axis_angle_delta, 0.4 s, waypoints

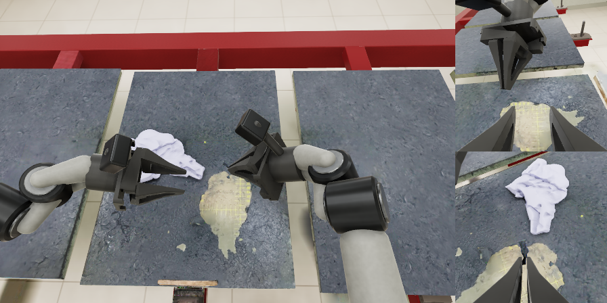R 498 10 105, 20 79 -58, 92 -35 -16, 4. L 453 104 151, 0 -96 -28, -99 3 -10, 31. Camera 268 8 570, 50 3 -87, 1 -100 -3

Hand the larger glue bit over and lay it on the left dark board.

right position: -0.8 -0.1 1.2; rotation: 0.81 -0.41 0.42 21.9; gripper: 0.0
left position: 2.5 -2.4 -0.3; rotation: -0.97 -0.25 -0.06 15.5; gripper: 2.3
